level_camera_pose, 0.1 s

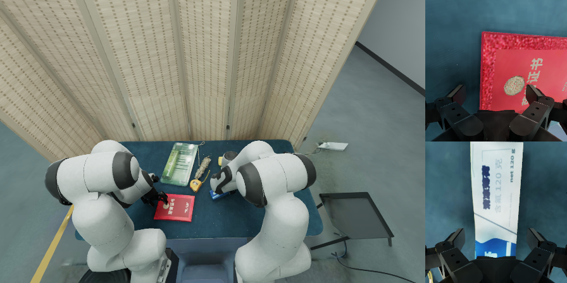R 92 1039 520, -1 100 -1, 51 0 -86, 85. L -308 1055 417, 33 92 -21, 94 -33 2, 85. Camera 1077, 0 76 65, 100 0 0
R523760380499600499551500414085 L423764354533592479594467502085

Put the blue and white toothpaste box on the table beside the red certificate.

R523762381500600499550499413085 L424766355533592479594466499085
